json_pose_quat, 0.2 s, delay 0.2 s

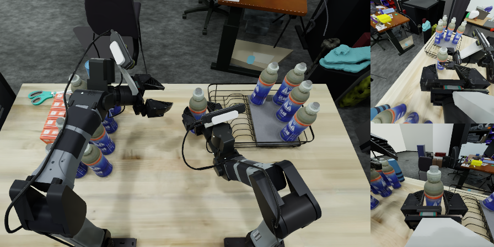R 466 -63 177, 93 34 -10, 34 -94 1, 64. L 431 48 291, 36 -84 -41, -91 -41 4, 67. Camera -2 -5 848, 50 -2 -86, -1 -100 1
{"right": {"position": [0.466, -0.063, 0.177], "rotation": [0.113, -0.729, -0.133, -0.662], "gripper": 0.064}, "left": {"position": [0.431, 0.048, 0.291], "rotation": [0.309, 0.712, -0.445, 0.447], "gripper": 0.067}}

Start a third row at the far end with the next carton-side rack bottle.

{"right": {"position": [0.460, -0.056, 0.210], "rotation": [0.128, -0.696, -0.133, -0.694], "gripper": 0.024}, "left": {"position": [0.432, 0.018, 0.300], "rotation": [0.343, 0.661, -0.489, 0.454], "gripper": 0.068}}
